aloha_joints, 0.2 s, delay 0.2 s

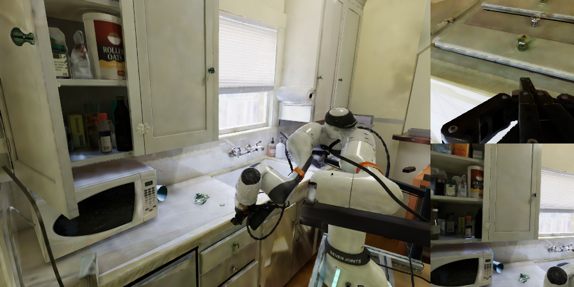R joints 89 -62 -90 -159 -108 99 86, 407 -24 38, 31 -41 -86, 25 91 -34, 0. Camera 1 806 632, 53 -81 -24, -84 -55 0
[1.554, -1.087, -1.576, -2.774, -1.885, 1.725, 1.495, 0.00]

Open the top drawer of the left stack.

[1.607, -1.089, -1.684, -2.752, -1.978, 1.737, 1.528, 0.45]
